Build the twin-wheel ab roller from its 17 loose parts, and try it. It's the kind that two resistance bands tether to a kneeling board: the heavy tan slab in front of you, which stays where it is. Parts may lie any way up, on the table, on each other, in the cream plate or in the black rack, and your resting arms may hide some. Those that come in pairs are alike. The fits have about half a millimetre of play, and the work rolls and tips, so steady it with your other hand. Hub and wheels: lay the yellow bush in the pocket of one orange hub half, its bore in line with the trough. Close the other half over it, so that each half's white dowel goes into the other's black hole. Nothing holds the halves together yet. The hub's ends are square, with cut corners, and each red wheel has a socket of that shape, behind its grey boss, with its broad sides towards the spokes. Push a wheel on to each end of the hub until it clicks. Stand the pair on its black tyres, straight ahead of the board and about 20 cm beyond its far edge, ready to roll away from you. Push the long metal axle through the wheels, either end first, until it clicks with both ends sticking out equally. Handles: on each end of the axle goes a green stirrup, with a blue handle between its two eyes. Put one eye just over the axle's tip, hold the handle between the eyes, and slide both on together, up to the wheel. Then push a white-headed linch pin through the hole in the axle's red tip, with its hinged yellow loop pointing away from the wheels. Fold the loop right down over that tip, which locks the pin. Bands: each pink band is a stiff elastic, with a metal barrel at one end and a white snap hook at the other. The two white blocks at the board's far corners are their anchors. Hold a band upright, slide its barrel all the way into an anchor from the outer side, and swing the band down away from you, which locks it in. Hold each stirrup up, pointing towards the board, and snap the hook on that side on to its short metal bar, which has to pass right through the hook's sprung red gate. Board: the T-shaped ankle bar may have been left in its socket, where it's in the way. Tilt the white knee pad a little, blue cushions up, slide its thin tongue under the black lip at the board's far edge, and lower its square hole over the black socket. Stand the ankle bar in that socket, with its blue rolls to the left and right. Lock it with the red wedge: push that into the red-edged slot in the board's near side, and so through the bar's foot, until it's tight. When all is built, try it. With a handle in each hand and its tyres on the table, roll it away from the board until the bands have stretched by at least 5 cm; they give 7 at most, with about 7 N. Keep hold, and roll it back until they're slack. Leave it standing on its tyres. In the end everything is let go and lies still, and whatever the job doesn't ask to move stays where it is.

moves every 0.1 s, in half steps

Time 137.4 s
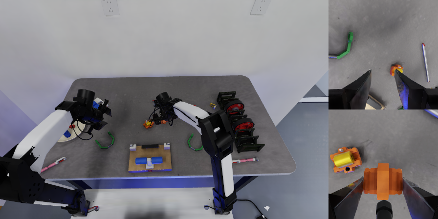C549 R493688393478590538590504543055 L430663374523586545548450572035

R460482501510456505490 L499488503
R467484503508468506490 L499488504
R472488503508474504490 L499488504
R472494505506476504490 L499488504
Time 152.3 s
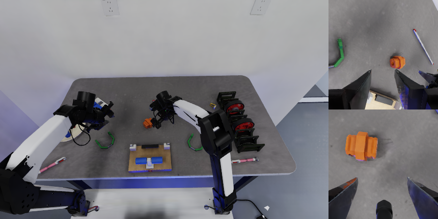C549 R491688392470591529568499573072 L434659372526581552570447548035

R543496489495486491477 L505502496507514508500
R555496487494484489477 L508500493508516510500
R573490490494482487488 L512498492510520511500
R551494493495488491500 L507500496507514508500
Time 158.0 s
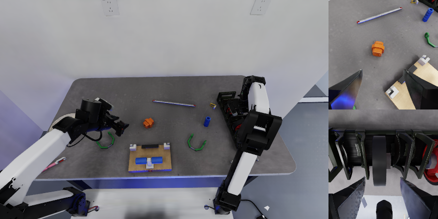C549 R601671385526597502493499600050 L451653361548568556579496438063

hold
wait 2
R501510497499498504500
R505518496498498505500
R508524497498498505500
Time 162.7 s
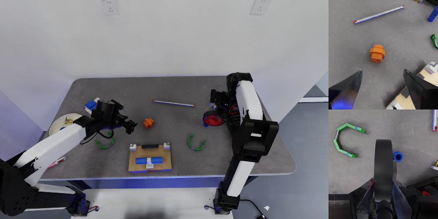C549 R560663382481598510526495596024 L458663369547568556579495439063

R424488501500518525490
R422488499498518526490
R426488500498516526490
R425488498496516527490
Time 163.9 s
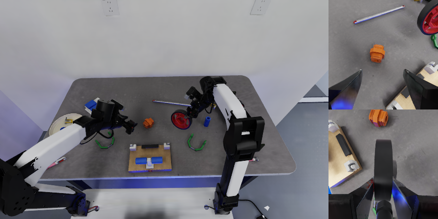C549 R521664381446584502547528584024 L458663369547568556579495438063

R426486500483512525490
R422484499481512525490
R430484499485510524490
R427484497482508523490
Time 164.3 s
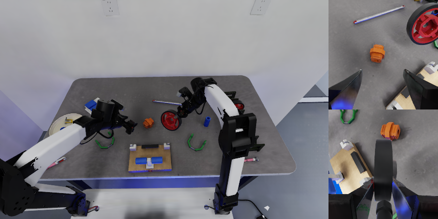C549 R510664380438578497548541577024 L458663369547568556579495438063

R423486499479510524490
R432486498480508522490
R429482497480506522490
R424482501476506523490
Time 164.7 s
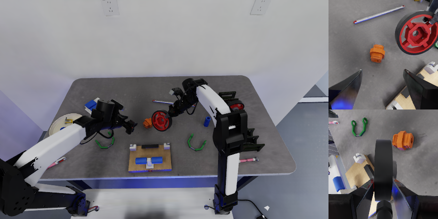C549 R497664380429570490547558566024 L458663369547568556579495438063

R434484497479504520490
R433484496477504519490
R427480497475504519490
R435482497477504519490
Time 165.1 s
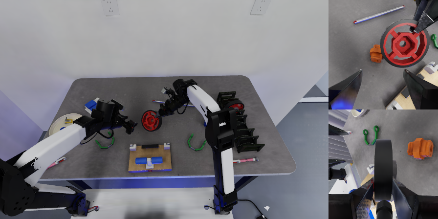C549 R485665380423562481544571555024 L458663369547568556579495438063

R443482494478502516490
R450480496481502513490
R454482495483502512490
R462484494485500512490
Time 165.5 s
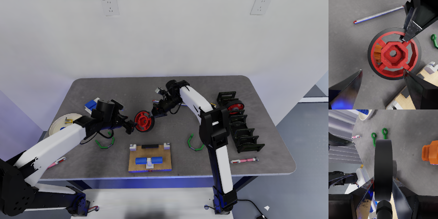C549 R476665379421556476542579545024 L458663369547568556579495438063

R470482498487500511490
R473482496491500510490
R477482493491500510490
R475482496492498509490
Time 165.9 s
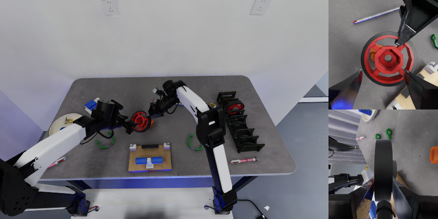C549 R473665379419553473541582540024 L458663369547568556579495438063

R476482498493498511490
R477484495492498509490
R482484496492500509490
R488484496496500508490
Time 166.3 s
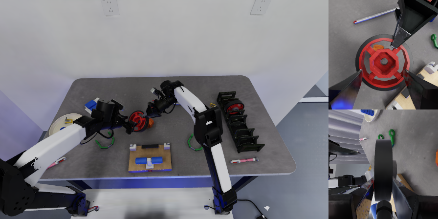C549 R470665379419551471539584537024 L458663369547568556579495438063

R492482496498498507490
R493482498500498506490
R492484496500498506490
R494486496501498508490
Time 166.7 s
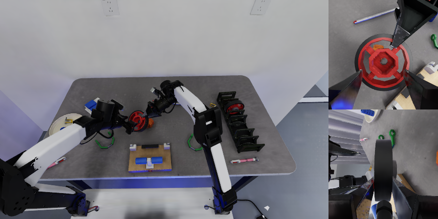C549 R470665379419550471539585536024 L458663369547568556579495438063

R494486496501498508490
R493484498501498508490
R493480498503498508490
R493480498503498508490
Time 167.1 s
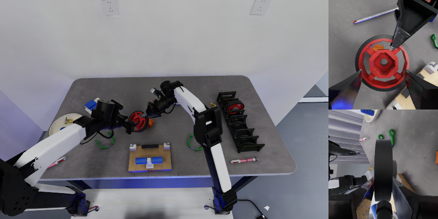C549 R470665379418550471539585536024 L458663369547568556579495438063

R493482498501498508490
R495482498501498508490
R494482496501498508490
R495482498502498506490
R493482498502498506490
R495482498502498506490
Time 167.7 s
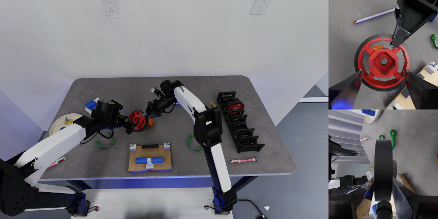C549 R469665379418550471539585536024 L458663369547568556579495438063

R494488496502498506490
R494488496502498506490
R494486496502498506490
R495484498502498506490
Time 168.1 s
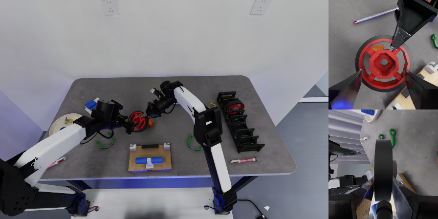C549 R470665379419550470539585535024 L458663369547568556579495438063

R495484498502498506490
R495484498502498506490
R495484498502498506490
R495484498502498506490
R495486498502498506490
R494488496502498506490
R495488498
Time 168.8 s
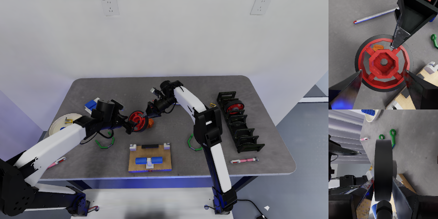C549 R469665379418550470539585536024 L458663369547568556579495438063

R495488498
R495486498502500506490
R495486498502500506490
R495484498
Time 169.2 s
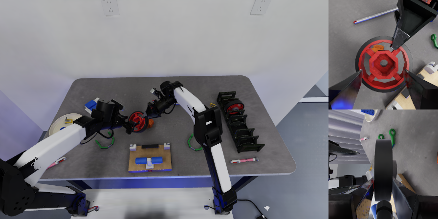C549 R469666379418550471539585535024 L458663369547568556579495438063

R495482498502498506490
R497482497
R497482497
R497486497
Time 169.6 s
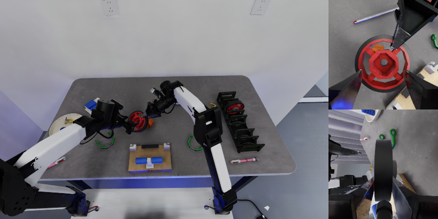C549 R469665379418550471539585536024 L458663369547568556579495438063

R496486499
R496486499
R497488497
R497490497
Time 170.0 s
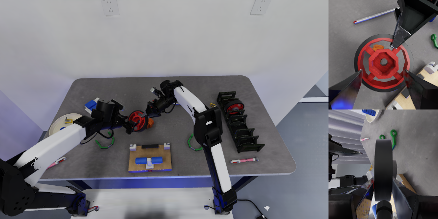C549 R469664379418550471539585536024 L458663369547568556579495438063

R497490497
R497490497
R497490497
R496488499
R496488499
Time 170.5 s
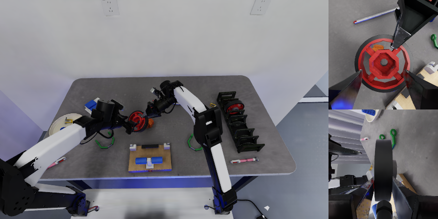C549 R469665379418550471539585536024 L458663369547568556579495438063

R495488498
R497490497
R497490497
R496488499
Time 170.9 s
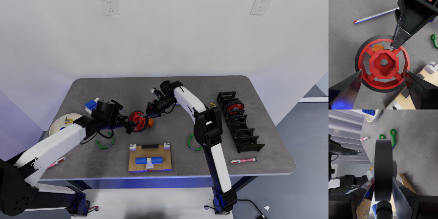C549 R469665378418550470539585536024 L458663369547568556579495438063

R496488499
R496488499
R497488497
R497488497
R497490497 L506510504499498496500
